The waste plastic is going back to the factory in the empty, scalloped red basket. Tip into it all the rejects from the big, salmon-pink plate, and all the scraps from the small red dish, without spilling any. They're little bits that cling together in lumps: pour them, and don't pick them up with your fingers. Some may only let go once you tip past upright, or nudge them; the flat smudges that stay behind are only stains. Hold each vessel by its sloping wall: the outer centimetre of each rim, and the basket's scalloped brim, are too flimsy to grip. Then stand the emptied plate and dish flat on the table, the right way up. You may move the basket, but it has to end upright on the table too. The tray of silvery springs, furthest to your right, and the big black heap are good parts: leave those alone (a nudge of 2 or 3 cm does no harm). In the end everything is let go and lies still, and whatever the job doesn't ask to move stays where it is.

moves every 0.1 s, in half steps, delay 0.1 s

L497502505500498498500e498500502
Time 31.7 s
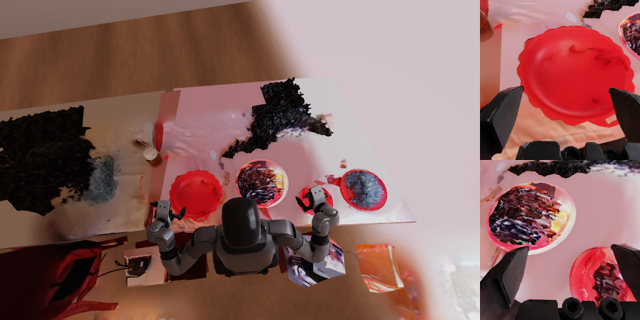C562 R564760349465560572590502543081e568758287 L425763335522557579597497475082e433762274

L488504516501494492500e495502511
L476510532504488483500e491504521
L464518547503482477500e488504532
L457530556498478472500e485504540
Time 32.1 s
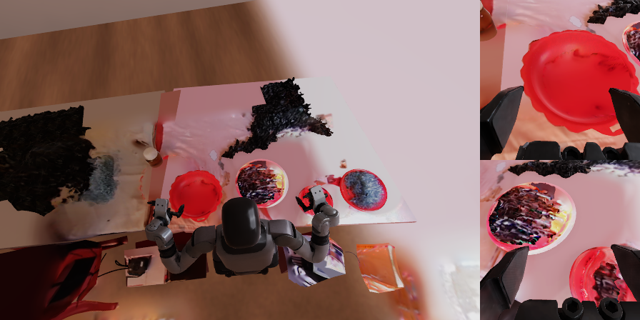C562 R564760349465560572590502543081e568758287 L423764337521555581598493479082e433763275

L456542561494474469500e482500547
L456556561488472469500e485498549
L462564558482472470500e485496549
L467566551476474475500e483492549
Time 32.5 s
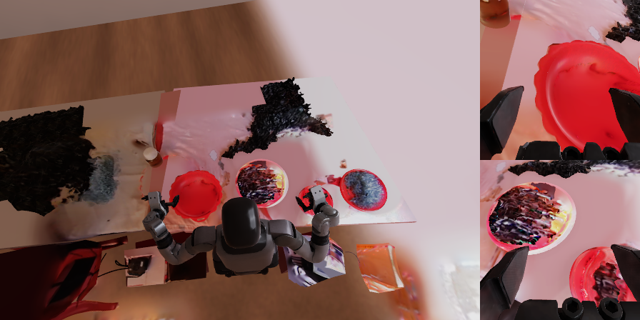C562 R564760349465560572590502543081e568758287 L413772349516554583597474498082e430763284

L476564542475478477500e486490546
L482558531475480483500e489490538
L487546520478486489500e492490529
L493526511487492494500e495492519
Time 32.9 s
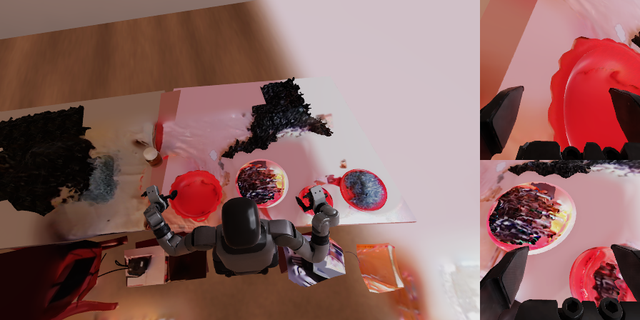C562 R564760349465560572590502543081e568758287 L409783356512564576591463517082e428762292

L497508506494496497500e495494511
L501496506
L501490506
L501488508
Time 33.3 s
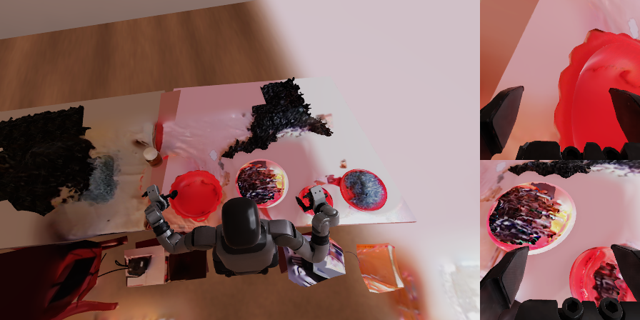C562 R564760349465560572590502543081e568758287 L408787356511569572590462523082e427762294

L501488508
L501488508
L501492504
L501494504
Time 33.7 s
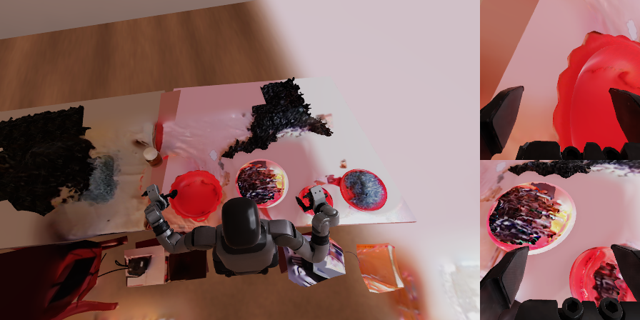C562 R564760349465560572590502543081e568758287 L408786357511568572590462522082e427762294

L501494504
L500496502
hold
hold
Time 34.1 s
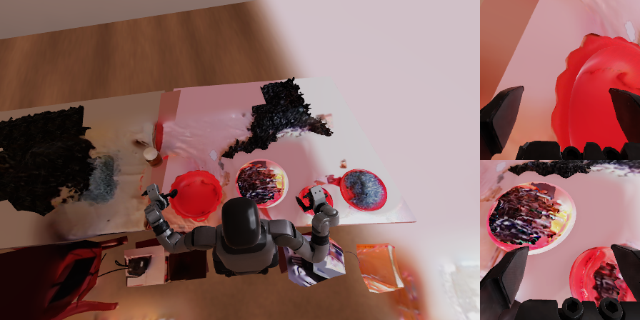C562 R564760349465560572590502543081e568758287 L408786357511568573590462521082e427761294

hold
hold
R505510495501496494500 L502508500500500500463
R511520490503494490500 L506518501500500500463
R516524488504492485500 L508524503500500502477
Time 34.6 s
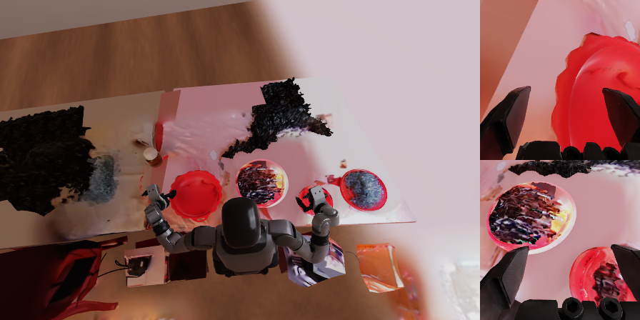C562 R564761348464560572590501544081e568758286 L408786357511568573590462521059e427762294

R519524489503492481500e487494461 L510526503500500502495
R519522489505490479500e490486457 L508528501
R511522488505486481500 L508532501
R511520492507484481500 L508534501
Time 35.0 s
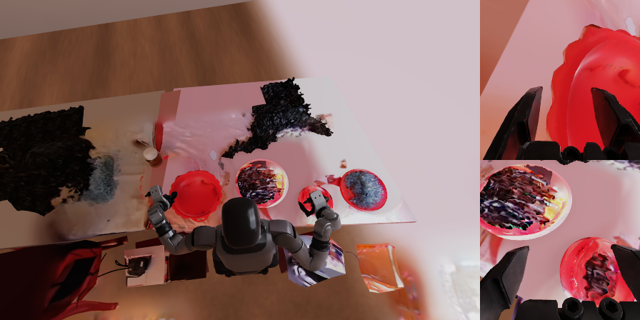C562 R567766346468563571588492546081e565758280 L410790358512567574590461520046e429764293

R507512495506488485500 L504524501
R511512492504490483500 L504524501
R511516490503490481500e494484475 L506530501
R514520488503490477500e494482471 L510538501
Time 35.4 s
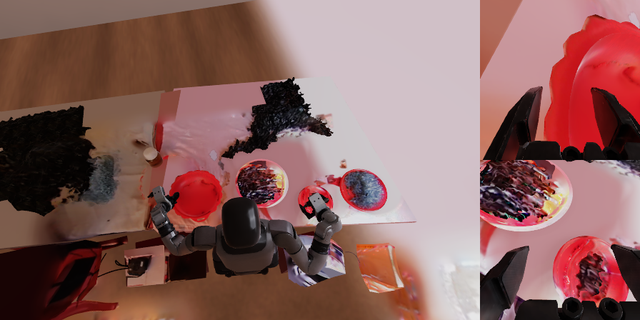C562 R568769345468562571584483552081e563758277 L412793358512566574590462520046e431766293

R507512493504492485500 L506528499
R504508497506490487500 L502516498498500500460
R509512493504490485500 L498508498498500500460
R513516490503490481460 L499508496496500501469
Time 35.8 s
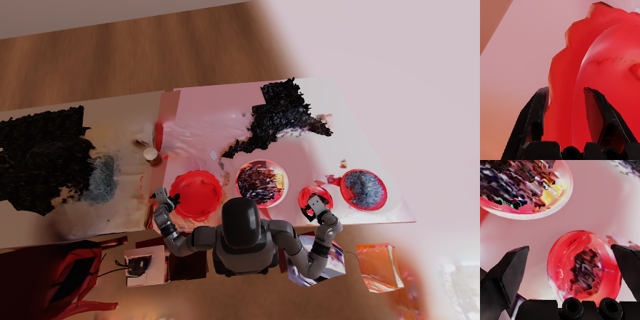C562 R570772343471564571578474556081e562756273 L413797358512566574590461520021e432767292

R512516488503490479460 L498506498496500503489
R511518488503490479460e494492485 L495506497496498503495
R513516490505488479478e496490484 L497506496496498503495
R511516490505488479490 L498496500496498503495
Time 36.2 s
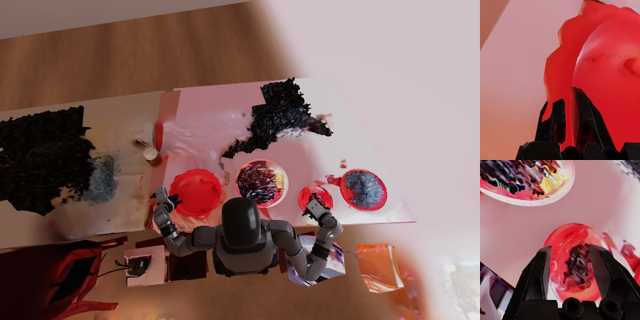C562 R572775341474566571573465559036e560756271 L414797359513566574590461519006e432767292

R513516492505488477500 L501484504
R511516490503488477500 L503476506
R512516488503488477500 L506478515
R512516488505488479500 L512482527
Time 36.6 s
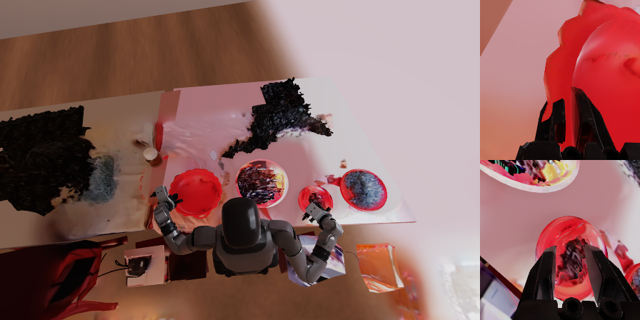C562 R574778340477567571562454563026e559756270 L414796359511569572590463522006e432767294

R512516488505488479500 L517486534
R509512491502492484500 L518492526503504495495e496496513
R509512491502492484500 L518494526503504495495e496496513
R511514488503490481500 L523492533505504493495
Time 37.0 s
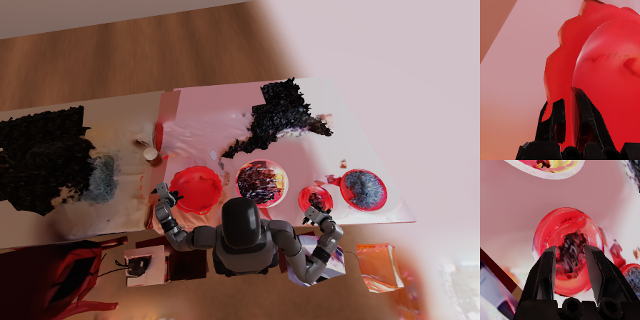C562 R576781339480568571553447566026e558756269 L414795363508570571591465523006e432767298

R512516486503488479500 L526492539507504495495
R509510491502492486500 L522492529507504495495
R509510491504492485500 L520492529505504495495
R511514488503490481500 L521490535505504495495
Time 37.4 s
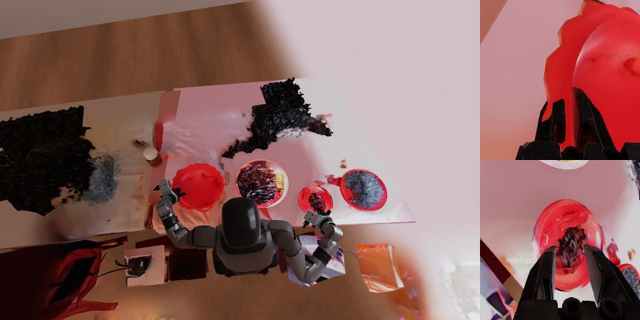C562 R578784337483568571544441567026e558756269 L416795367509570571591465523006e433767301

R512518486505488479500 L524490539505504495495
R507510491504490483500 L520492528506504497495
R507510491504492485500 L518494528506502497495
R511512490504490483500 L519492534506502497495
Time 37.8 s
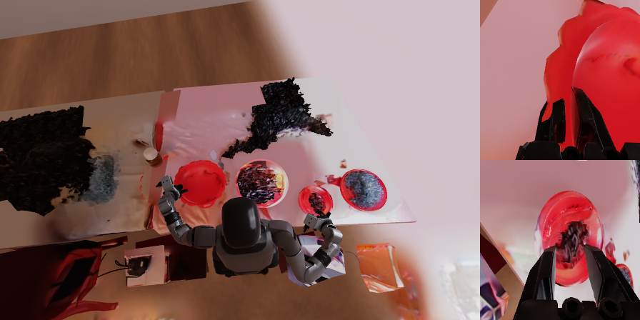C562 R579787336486569571534436569026e557757269 L418795371510569571590464523006e433767305

R514516488503490479500 L522488541506504497495
R511510490504492483500 L519490532506504497495
R511508492504492483500 L518490530506504497495
R513510490504492485500 L519490532508504497495
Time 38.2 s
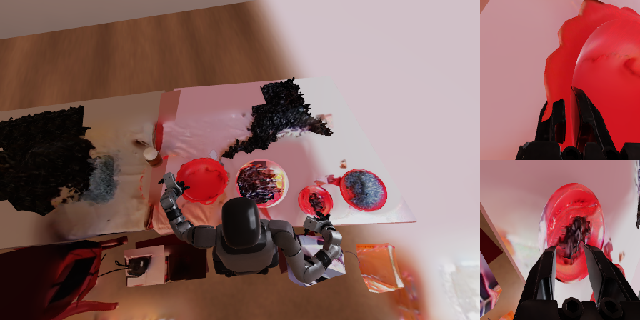C562 R581790334489569572524432569026e557758270 L420795375510570571590464523006e435767308

R513512490504492483500 L521490533506504497495
R513512490504492483500 L521490533506504497495
R509506493502494488500 L518490526506504497495e497492510
R509508491503494490500 L515494524506504497495e497494506
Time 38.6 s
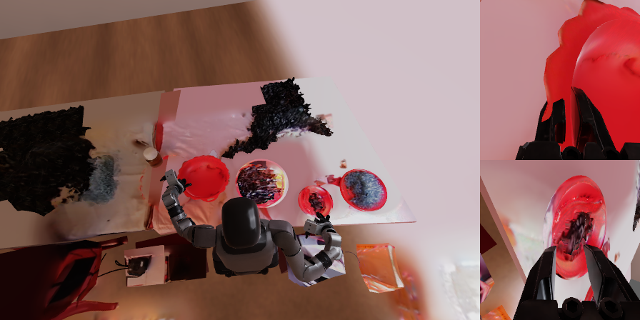C562 R582792333491568573515429569026e557758270 L422795379510569571591464522006e435766311

R509506491503494492500 L517496522506504497495
R511508490503494490500 L517500520505502495495
R511506490503496490500 L517502518
R509504493503496490500 L517502518
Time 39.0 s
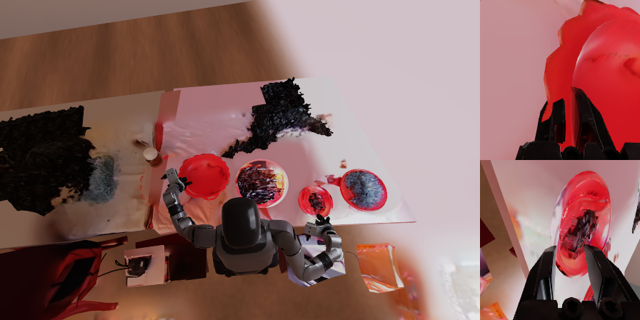C562 R584795332492568573509428568026e557759271 L422796381510568572591464522006e435766312

R509504493503496492500 L516502516
R507504493503496494500 L516502514
R505502495 L514502512
R505500495501498494500 L511502509
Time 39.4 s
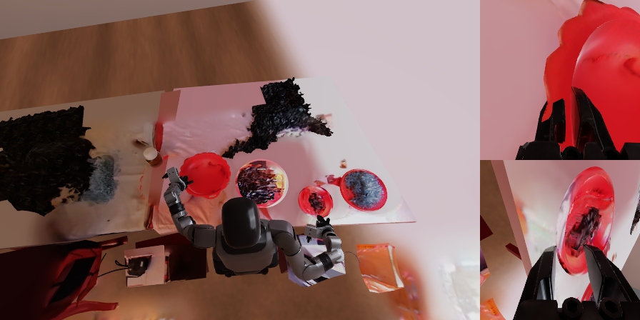C562 R585796331493567574504426568026e557759272 L423796383511567573590463521006e436766313

R508500497501498494500 L511502507
R507500495501498494500 L511504505
R507502495 L511504505
R507502495501498496500 L511504505
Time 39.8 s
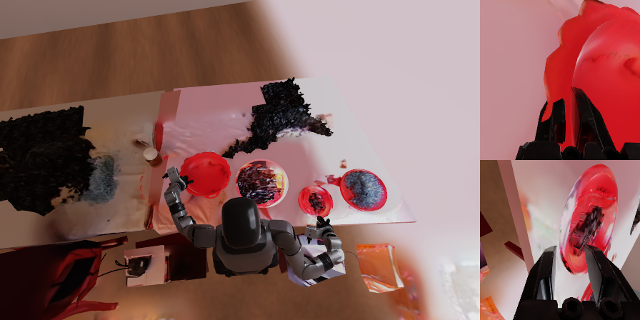C562 R585797330494567574502426568026e557760272 L424796384511567574590462521006e436766313

R507502495501498494500 L510506503
R507502495501498494500 L510506503
R507500495503498494500 L510506503
R505502495 L508508501
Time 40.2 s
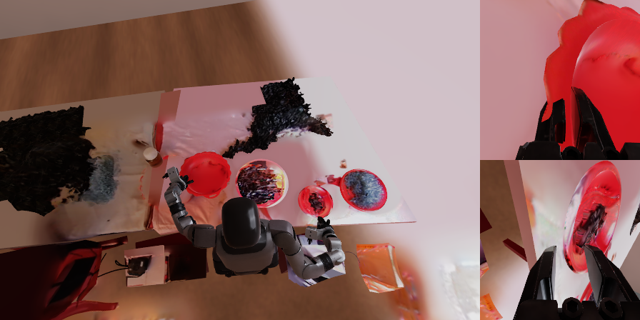C562 R586799330495567574499426567026e558760273 L424797384511566574590462521006e436766313

R507500495501498496500 L508508501
R503500495 L508506501
R504496497 L508506499
R502494500 L508506499
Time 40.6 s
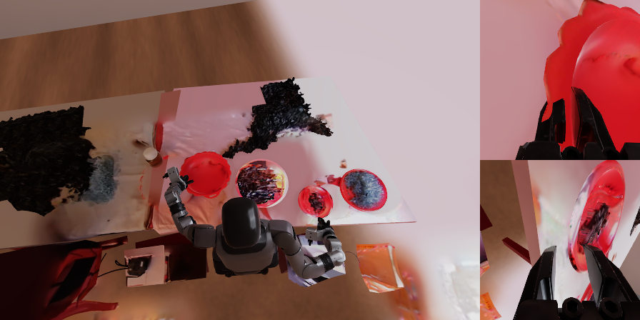C562 R587800329495567574498426567026e558760273 L424797384511566574590462521006e436766313

R502494500 L508506499
R502494500 L508506499
R502494500 L508506499
R502496500 L508506499
L508506499
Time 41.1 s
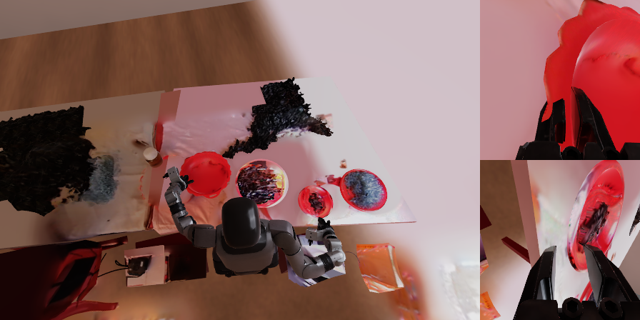C562 R587799329495567574497426567026e558760273 L424797384511566574590462520006e436766313

L506506499
L506506499
L506506499
L506504497
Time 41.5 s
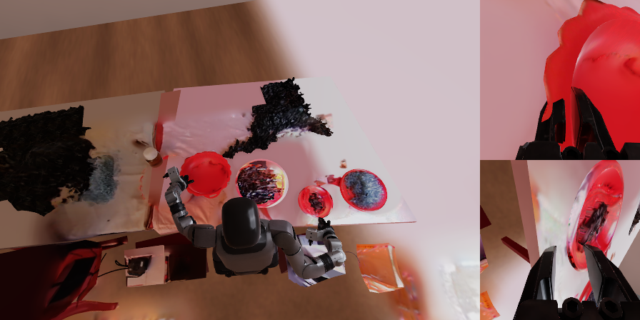C562 R587799329495567574497426567026e558760273 L424797385511566574590462520006e436766313

L506504497
R510498501500488500500 L506504497496502501531
R522496499500474500500 L506504497498502500531
R523504493496472501500 L506494503504502497522
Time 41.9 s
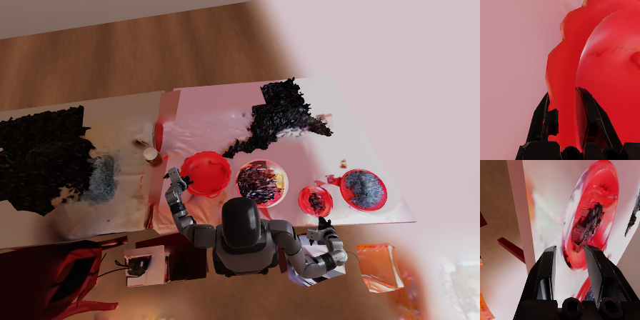C562 R588797330492565575493424565026e560759274 L424799383511569572591464522023e436766313

R505522495495486505500 L503486510506502497505
R493532505495496505500 L501486510
R491526511e503498504 L499488506
R496524513e505496503 L496494503
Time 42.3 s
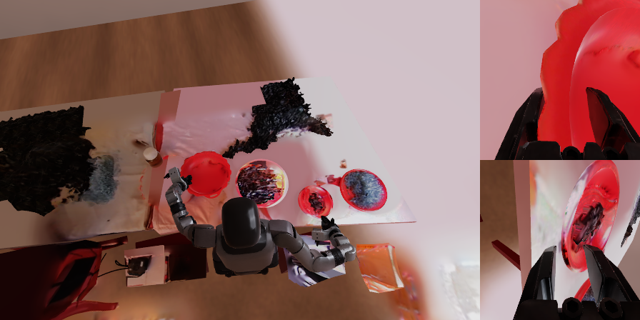C562 R590799331485566574487425565026e567755279 L425798384512568572590463521036e436766313

R495524519 L498494502
R495518519 L500496502
R497516519500500500494 L500496500
R497518519498500500494
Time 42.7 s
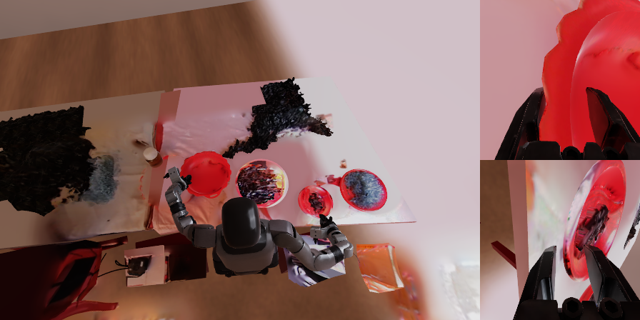C562 R589802334485566574487425565025e567755280 L424798384511568573590463521036e436766313

R496516517498500500492
R499512506496500499494 L500496500
R498510502496500499492
R497508505498500500494
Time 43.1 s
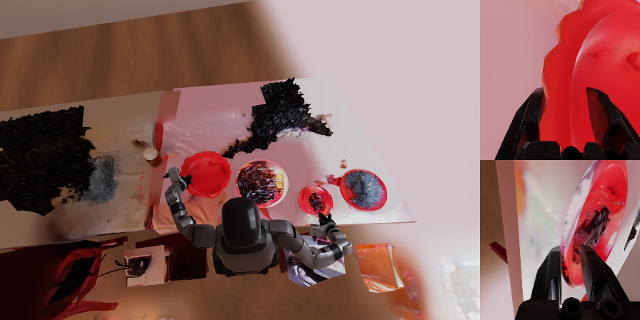C562 R589803336485566573487425565015e567756282 L424798384512568573590463521036e436765313

R495508511
R496512513 L500498500
R497512510
R499512504
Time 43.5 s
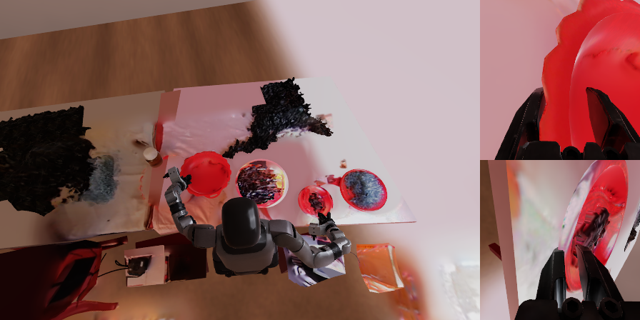C562 R589803338484566574487425565011e567757283 L424797384512568573590462521036e436765313

R498508502498500498489 L498498500
R498506500498500498489
R496502503
L500500500
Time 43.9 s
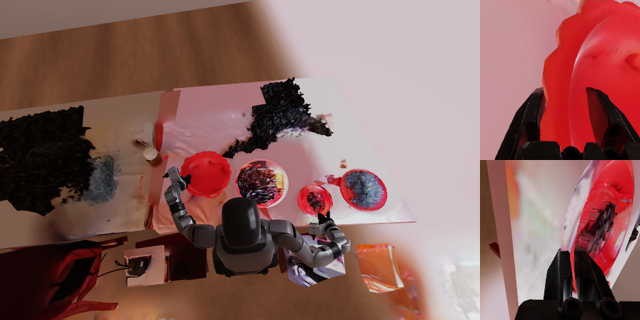C562 R589804338485566574487425565003e567757283 L424797384511568573590463520036e436765313

R498492500 L498494498
R500482500 L496488499
R489460506 L492478497
R480442515502496502497 L488468498
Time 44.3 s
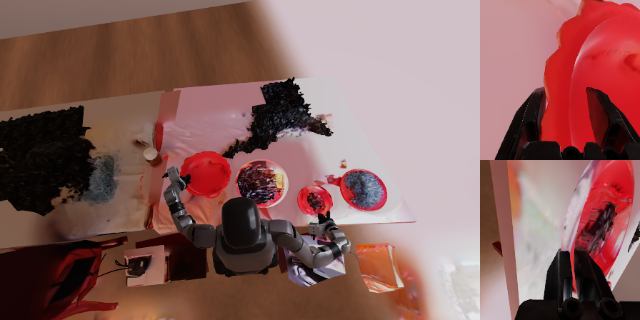C562 R588804338486569571487427567003e567757282 L424796384512568572590462521036e435764314

R447422538508488501497e488496475 L481452495
R420416551508480501497 L476442489
R397414561508472503497 L466436472501502508500
R392416564506468503497 L458436459504504514500
